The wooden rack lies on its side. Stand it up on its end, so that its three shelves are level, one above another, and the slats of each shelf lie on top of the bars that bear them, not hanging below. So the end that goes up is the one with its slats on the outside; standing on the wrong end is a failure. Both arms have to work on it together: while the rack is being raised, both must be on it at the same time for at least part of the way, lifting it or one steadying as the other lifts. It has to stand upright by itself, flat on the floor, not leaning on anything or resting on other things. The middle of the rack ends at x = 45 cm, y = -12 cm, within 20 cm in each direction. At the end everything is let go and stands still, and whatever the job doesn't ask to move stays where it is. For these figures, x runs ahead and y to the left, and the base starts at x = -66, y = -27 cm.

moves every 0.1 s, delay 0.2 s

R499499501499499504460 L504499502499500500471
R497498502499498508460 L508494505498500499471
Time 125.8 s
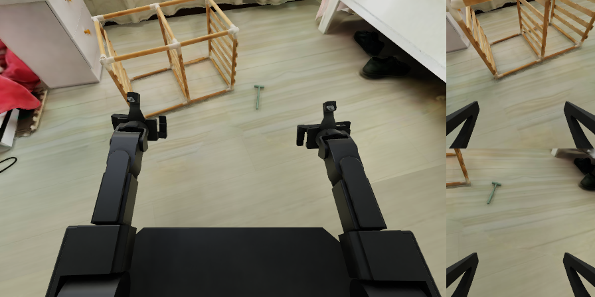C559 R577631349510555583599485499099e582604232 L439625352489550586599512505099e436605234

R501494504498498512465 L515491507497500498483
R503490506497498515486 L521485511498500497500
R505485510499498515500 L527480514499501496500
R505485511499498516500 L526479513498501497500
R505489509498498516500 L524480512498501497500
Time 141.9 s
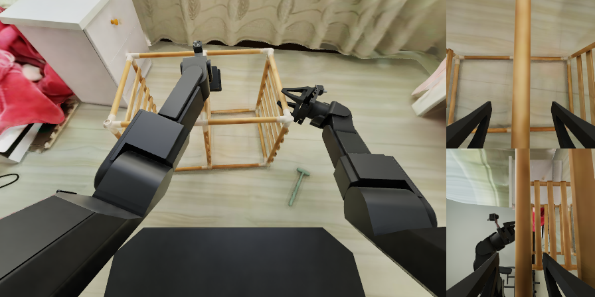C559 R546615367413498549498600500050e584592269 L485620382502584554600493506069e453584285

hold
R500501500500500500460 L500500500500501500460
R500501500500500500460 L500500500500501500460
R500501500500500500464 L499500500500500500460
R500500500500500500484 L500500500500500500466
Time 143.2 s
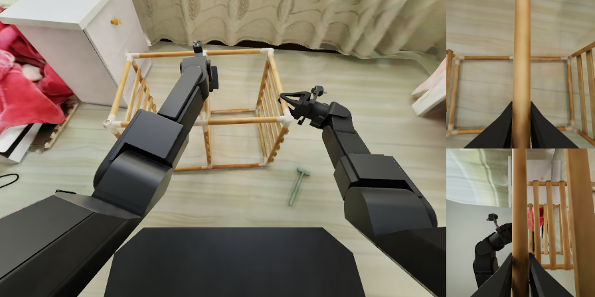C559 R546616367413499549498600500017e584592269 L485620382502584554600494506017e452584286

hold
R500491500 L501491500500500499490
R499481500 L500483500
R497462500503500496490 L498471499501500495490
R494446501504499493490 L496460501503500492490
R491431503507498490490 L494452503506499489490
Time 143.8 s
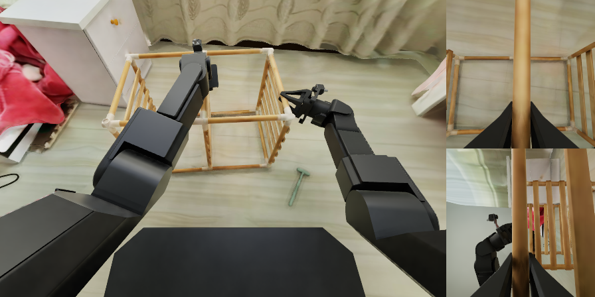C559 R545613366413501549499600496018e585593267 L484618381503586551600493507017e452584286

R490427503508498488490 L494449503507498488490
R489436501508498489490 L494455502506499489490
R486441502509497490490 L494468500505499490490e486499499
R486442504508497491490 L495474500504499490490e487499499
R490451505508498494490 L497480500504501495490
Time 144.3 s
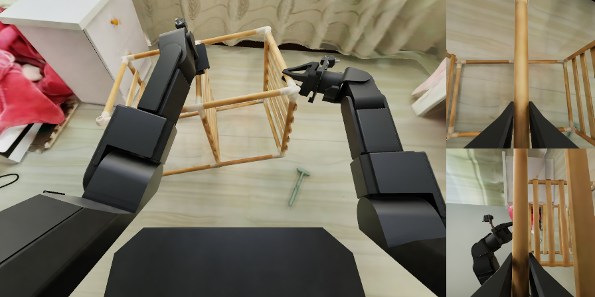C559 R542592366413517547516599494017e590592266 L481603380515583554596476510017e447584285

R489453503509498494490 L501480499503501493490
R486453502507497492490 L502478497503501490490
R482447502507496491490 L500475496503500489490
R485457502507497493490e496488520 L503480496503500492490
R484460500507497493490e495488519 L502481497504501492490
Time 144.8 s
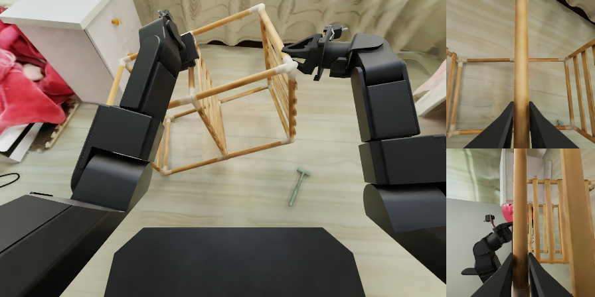C559 R537576367415527546529596497017e592587272 L476596380524580556592464513017e443584284

R480458499506497492490 L500480496504500490490e492503495
R475451500506496491490 L498478495505500488490e491504494
R480461499506497494490 L500481496505501492490
R481463498506497493490 L501483496505500492490
R477460497506496490490 L501484495505500489490
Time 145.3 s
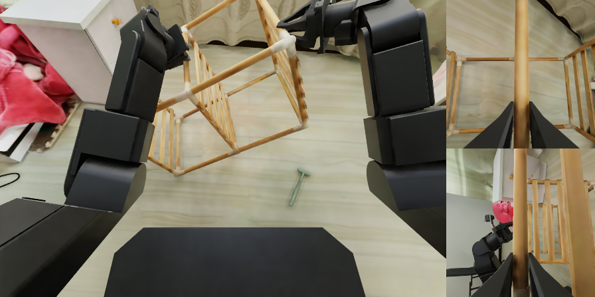C559 R531562367419539544544590500017e592578282 L474591379534574557585450515017e440585282

R471453497507495488490 L500482494505500487490
R478464497506496492490 L502484495504500491490
R477467495507496492490 L502487494505500490490
R472466494506495489490 L502488493505500487490e498509489
R467461494507494487490e495455530 L501486493506499486490e499509488
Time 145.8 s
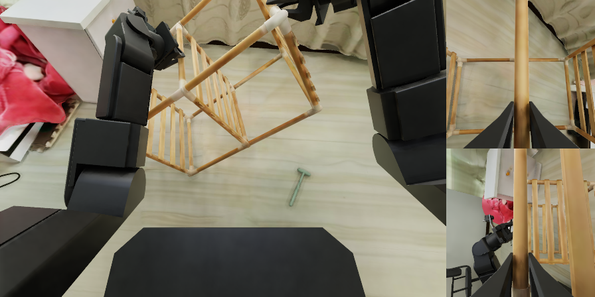C559 R524550366426551543558582503017e592566293 L471588377543567560576437515017e440588279

R463465492507494487490e492452529 L499491493506499487490
R460470489507494485490 L500495491506499485490
R467474491507495488490 L503494492506499487490
R463479490507494488490 L506499492506499485490
R460483488507494485490 L506503492506499483490
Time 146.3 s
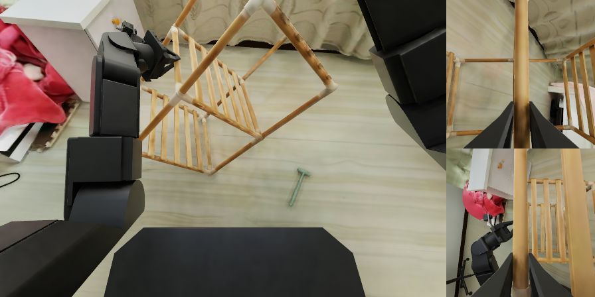C559 R513541363436565542574567508017e590550303 L468588374554554564560422515017e439592272

R464484490506495488490e481458517 L507501493505500486490
R465491490506495489490e480461514 L507504495505499487490
R464498489506495486490 L510509495507499484490
R466499489505495487490 L512511493505500485490
R466505489505495488490 L512513493504500486490
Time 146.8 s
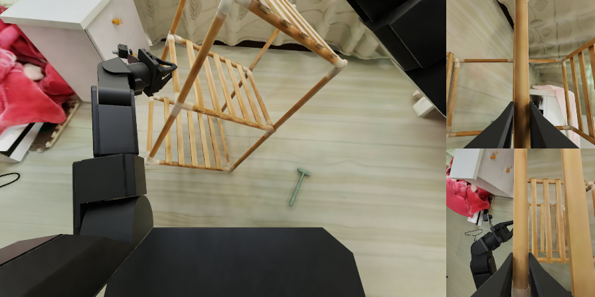C559 R499539358452576544587547515017e582532311 L466594371562535571539408511017e443598263

R467508489506495488490 L513513496506499485490
R466510488505495487490 L514515495505499486490e509507487
R469516488505496488490e467479505 L516518494504500486490e506505490
R469518488505496488490e465482504 L516517496506501487490
R468522486505495487490 L515520497507501487490
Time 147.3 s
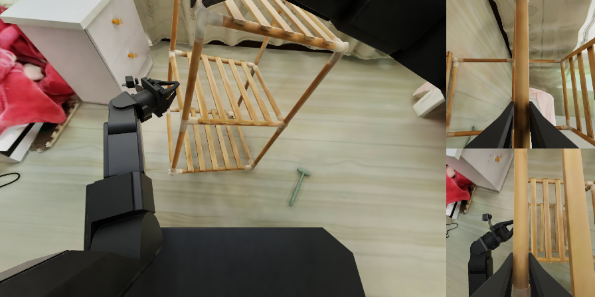C559 R489545353466582546594527521017e571523314 L467605368564518575518402508017e448602255

R474513491504495492490 L513509499505500491490
R480516493503496493490 L518510499503501491490
R483519494503497493490 L520510500505501491490
R480523492504497493490 L520515499504501491490
R483520494503498495490 L519512501503501492490e502498508
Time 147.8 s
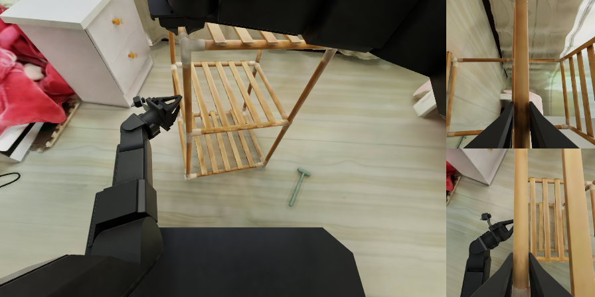C559 R480554349478585549596510526017e559518315 L467617366564504577503400503017e448603252

R486515497502498496490 L518507502503502494490e501497509
R490514498 L517506501502503498490
R492513499501499501490 L513503502502503500490
R493513499 L511502501502503501490
R494513499 L510503501502503501490
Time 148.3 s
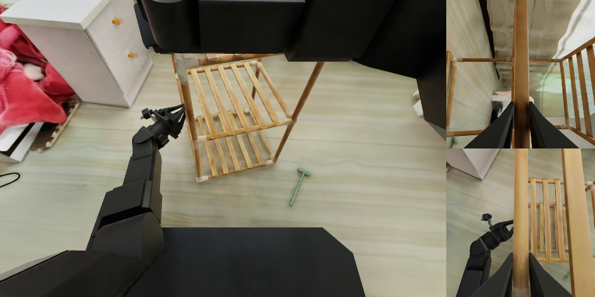C559 R477563346485585551596500528017e553519315 L470626365562495578491400500017e448602255

R496513500 L510503501502502501490
R498514501 L510503501501502501490
R498515501498500501490 L510505499
R500500500500500500490 L500500500500500500490 B500500500
R500500500 L500500500
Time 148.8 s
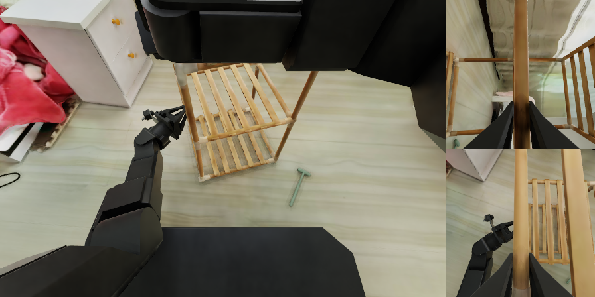C559 R476565346484584552596501529017e553522315 L470627366562494579492400499017e448601257

R498495501
R498495501
R498495502500500500528 L501499499501500500540
R498495502501500500528 L501499499501500500540
R498494503501500500524 L501499500501500500534
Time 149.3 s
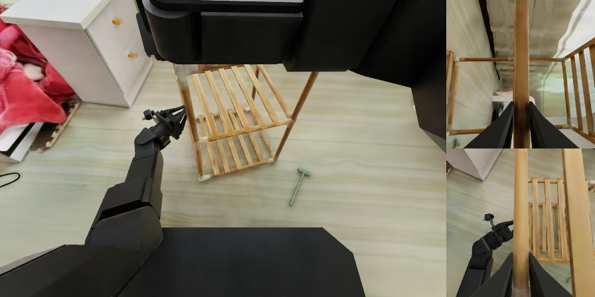C559 R476565346484584552596501529019e553522315 L470628366562494578492400499020e448601257

R497496502501500500505 L501499500500500500513
R497497502
R498498501 L501498500
R498499501
R499487497 L490501493
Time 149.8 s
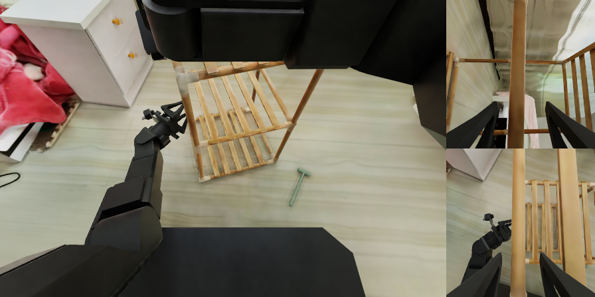C559 R476564346484584552596501529044e553521315 L470627366562494578492400499055e447601257

R501475493 L480502485
R501463491 L469502478
R501465488 L461501478
R501471490 L460497483501498502500
R501483493 L473495491502498502500
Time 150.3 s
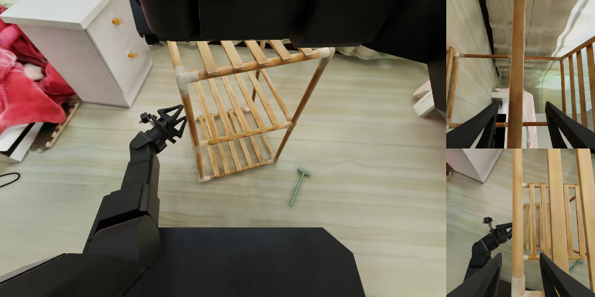C559 R477555344485584553596500528044e553513315 L467627360564493577491400499055e447603252

R502483494 L477481491
R503480492 L476468486
R501482495 L478471489503498502500
R500491498 L484483497503498502500
R501502498e503497500 L491497500
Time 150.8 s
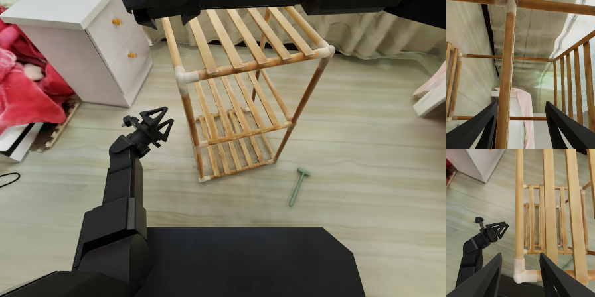C559 R477545341485584553596499529044e553504314 L457621354563494577491400500055e444605244

R502502498e504498500 L492499500
R502498500 L492499500
R502501500 L492500500
R502501501 L493500500
R502501501 L495500500
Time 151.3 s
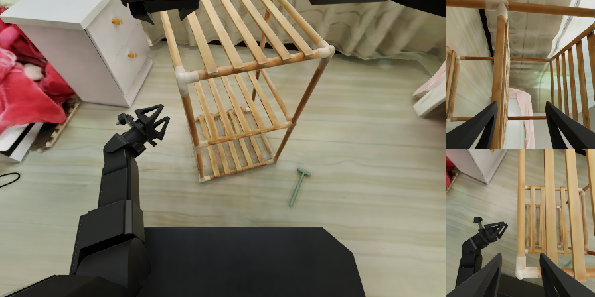C559 R477544340484584552596500529044e553502314 L456619354563494578492400499055e443605242

R502501500
hold
hold
hold
hold
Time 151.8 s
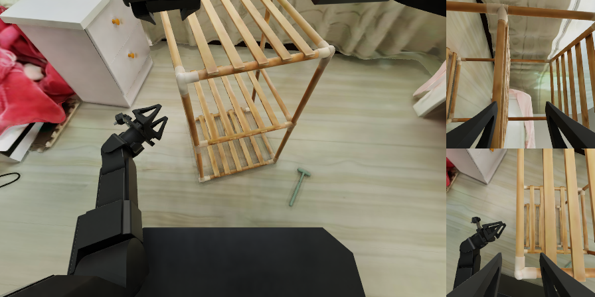C559 R478544340484584552596500529044e553502314 L454618354562494578492400499055e442605242

hold
hold
hold
hold
hold
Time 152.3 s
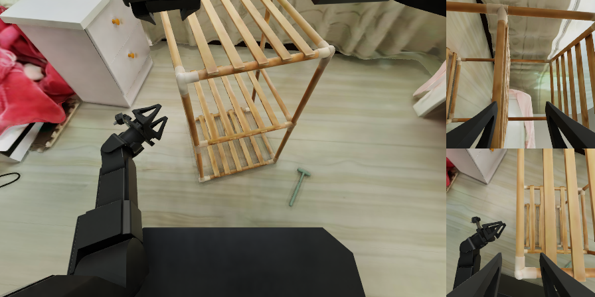C559 R478544340484584552596500529044e553502314 L454618354562494578492400499055e442605242

hold
hold
hold
hold
hold
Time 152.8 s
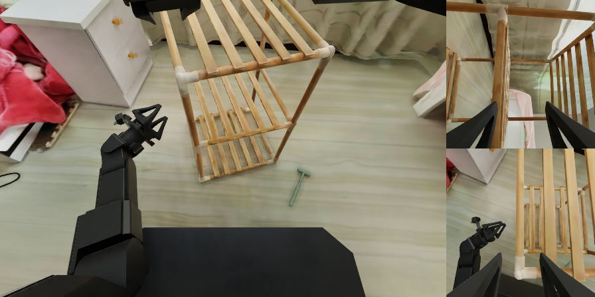C559 R478544340484584552596500529044e553502314 L454618354562494578492400499055e442605242

done
